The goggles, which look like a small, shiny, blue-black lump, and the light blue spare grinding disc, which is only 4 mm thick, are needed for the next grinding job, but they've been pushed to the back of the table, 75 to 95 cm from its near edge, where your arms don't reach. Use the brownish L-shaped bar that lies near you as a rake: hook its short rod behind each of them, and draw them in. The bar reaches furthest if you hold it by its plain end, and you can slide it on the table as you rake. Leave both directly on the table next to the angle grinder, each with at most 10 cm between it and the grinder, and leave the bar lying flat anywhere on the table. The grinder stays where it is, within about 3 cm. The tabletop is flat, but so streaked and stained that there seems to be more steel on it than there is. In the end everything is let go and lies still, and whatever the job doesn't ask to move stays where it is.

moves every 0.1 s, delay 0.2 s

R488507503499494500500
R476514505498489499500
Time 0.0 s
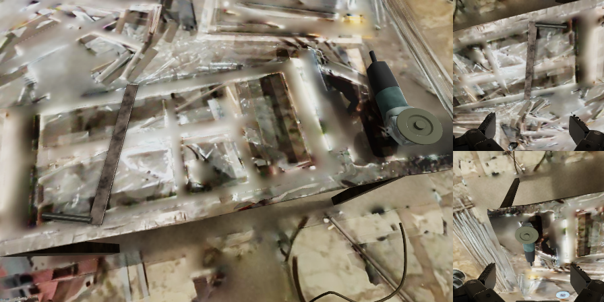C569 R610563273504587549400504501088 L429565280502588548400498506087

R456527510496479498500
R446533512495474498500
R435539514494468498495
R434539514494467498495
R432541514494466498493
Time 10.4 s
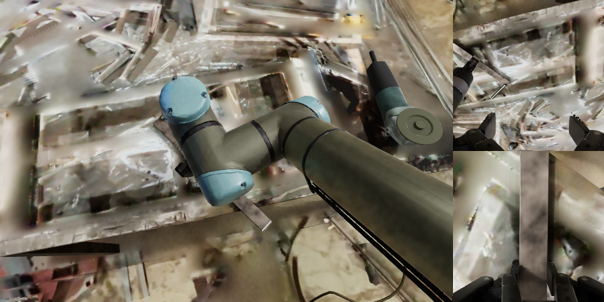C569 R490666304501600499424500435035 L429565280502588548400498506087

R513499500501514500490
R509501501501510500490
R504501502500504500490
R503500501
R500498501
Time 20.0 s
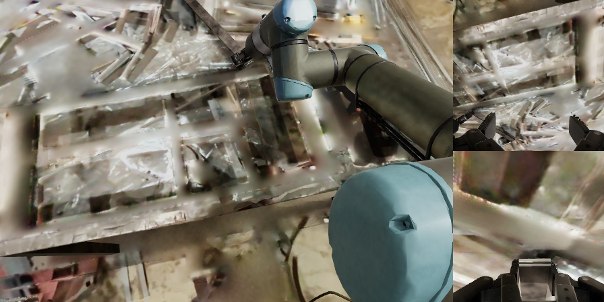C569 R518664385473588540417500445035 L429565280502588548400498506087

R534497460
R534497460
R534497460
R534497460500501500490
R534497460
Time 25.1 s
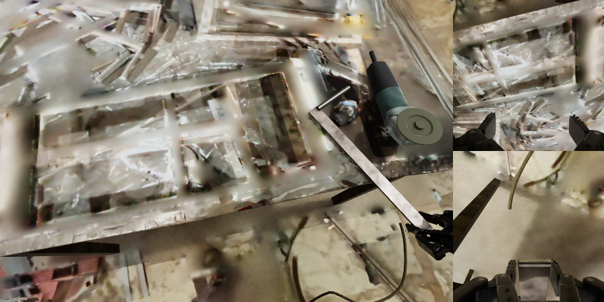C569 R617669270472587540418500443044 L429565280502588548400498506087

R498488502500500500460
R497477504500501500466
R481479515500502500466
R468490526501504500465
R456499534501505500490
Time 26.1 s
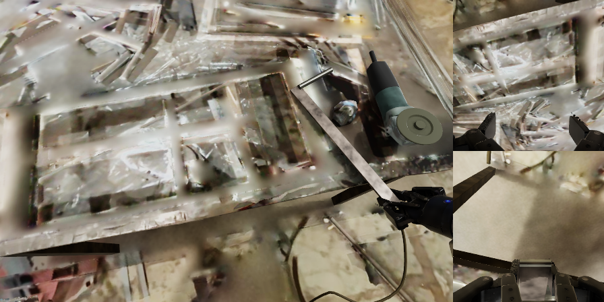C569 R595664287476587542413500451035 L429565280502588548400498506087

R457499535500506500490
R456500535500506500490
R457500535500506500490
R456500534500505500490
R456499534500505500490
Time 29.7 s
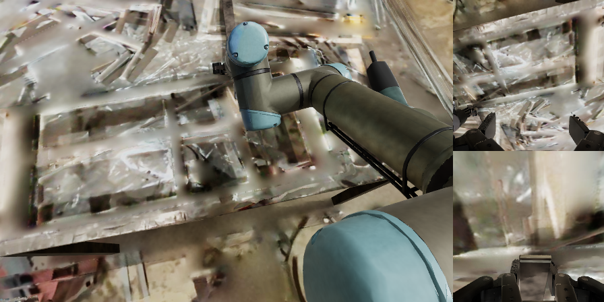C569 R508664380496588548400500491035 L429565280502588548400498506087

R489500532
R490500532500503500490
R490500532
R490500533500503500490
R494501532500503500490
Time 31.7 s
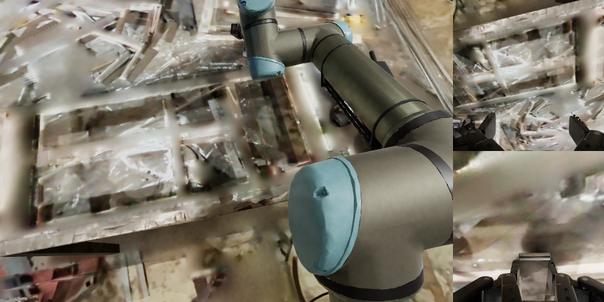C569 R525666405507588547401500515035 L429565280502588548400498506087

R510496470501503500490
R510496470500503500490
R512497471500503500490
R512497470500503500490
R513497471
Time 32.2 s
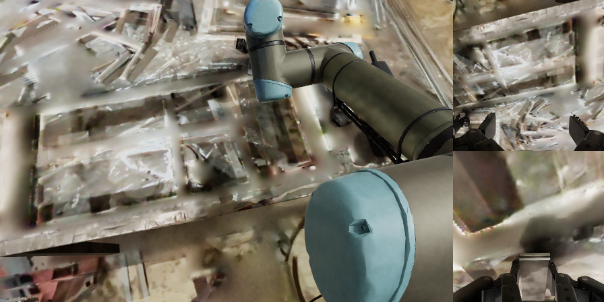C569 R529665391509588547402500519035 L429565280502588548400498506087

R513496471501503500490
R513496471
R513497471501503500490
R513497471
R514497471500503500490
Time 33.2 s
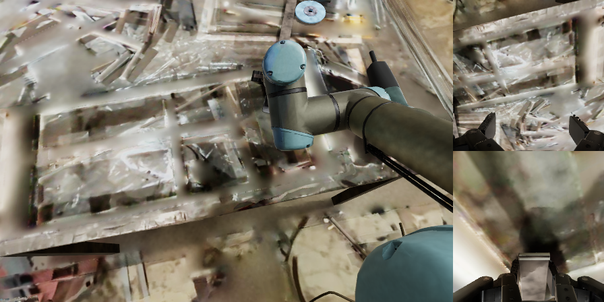C569 R539665363513588546403500526035 L429565280502588548400498506087

R512498470501502500490
R513497470500502500490
R512497470
R512497471500503500490
R511498470
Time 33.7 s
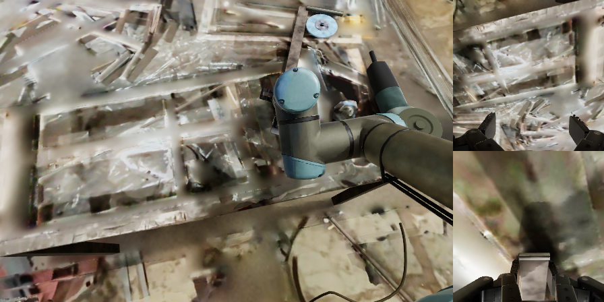C569 R545665349514588546404500528035 L429565280502588548400498506087

R511498471501503500490
R511498470500503500490
R509498473500503500490
R508498475
R505498486
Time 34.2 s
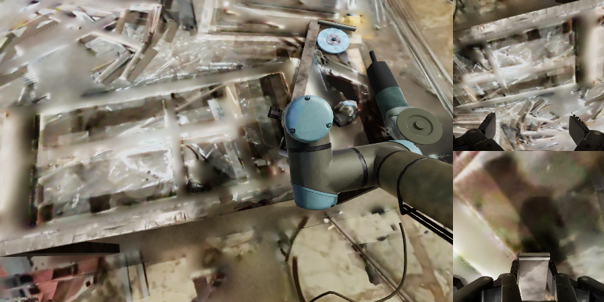C569 R549665335516588545405500532035 L429565280502588548400498506087

R503498494
R501498501
R501498501
R501498501
R501498501
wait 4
R503499510500498500490
R506499519500496500490
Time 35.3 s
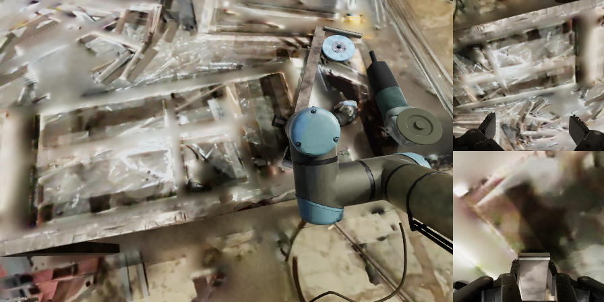C569 R550664332516588545406500533035 L429565280502588548400498506087

R505500517500496500490
R501503506
R499504500500500500518
R499504499500500500518
R499490499500500500523
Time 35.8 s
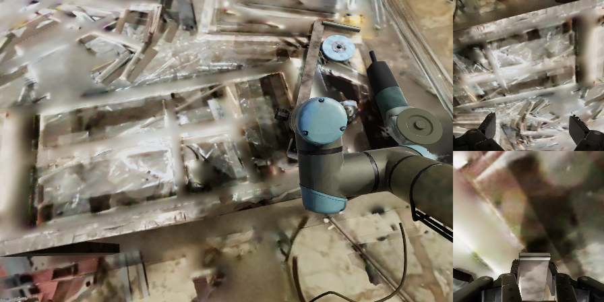C569 R552663337514587546404500529035 L429565280502588548400498506087

R499475498499500500516
R499456499500500500514
R499448499500500500509
R499453499500499500512
R499463499
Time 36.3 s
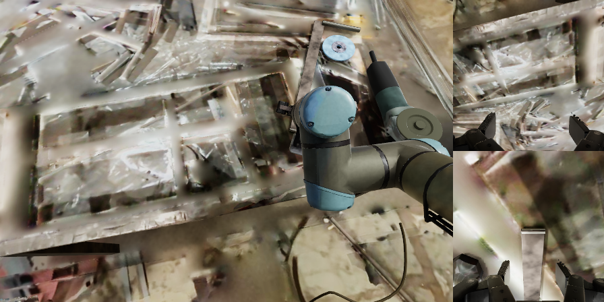C569 R552651337514587547405500530067 L429565280502588548400498506087

R498482500
R499493500
hold
R499502499
R499502499
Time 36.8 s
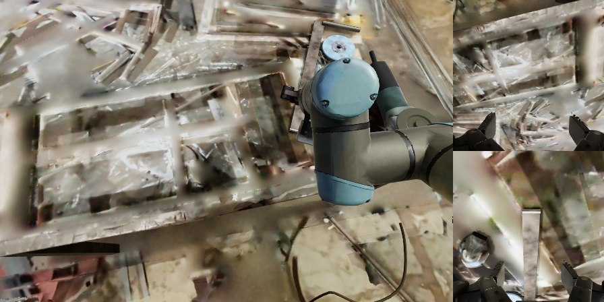C569 R552641337514587547404500529070 L429565280502588548400498506087

R499502499
R500502499
R500502499
hold
hold
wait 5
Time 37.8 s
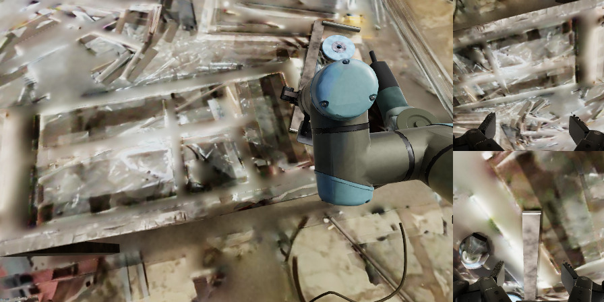C569 R552641337514587546404500529070 L429565280502588548400498506087

hold
hold
hold
hold
hold
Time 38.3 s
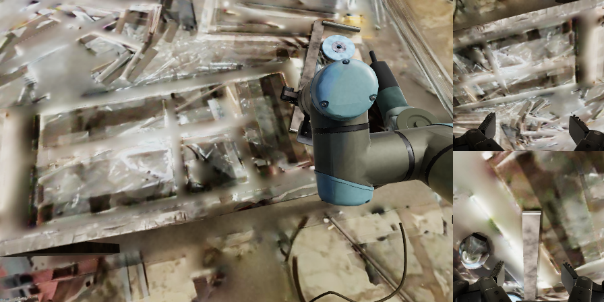C569 R552641337514587546404500529070 L429565280502588548400498506087

hold
hold
hold
hold
hold
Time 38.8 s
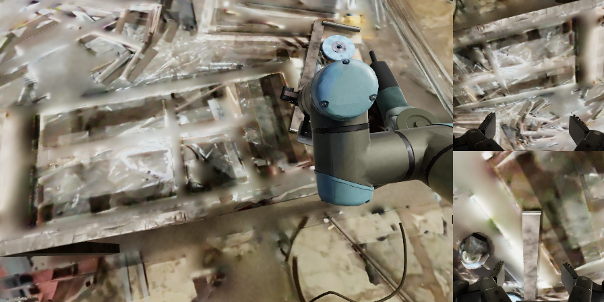C569 R552641337514587546404500529070 L429565280502588548400498506087

done
